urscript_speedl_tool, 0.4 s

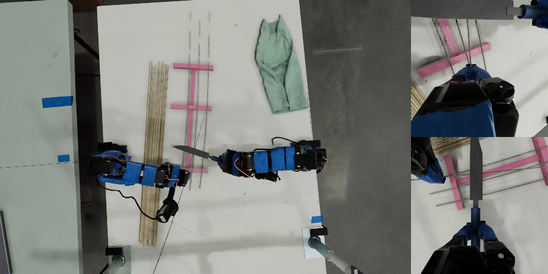R 64 703 -30, -32 95 -1, 32 12 94, 15. L -40 727 -83, 40 91 -7, 86 -40 -31, 2. Camera 809, 1 100 6, 100 -1 0

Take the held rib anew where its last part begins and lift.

speedl(in_tool([0.009, -0.049, 0.010, 0.05, -0.02, -0.05]), a=5) # right
rq_move(255) # right
speedl(in_tool([0.001, -0.002, 0.000, 0.00, 0.00, 0.00]), a=5) # left
rq_move(255) # left
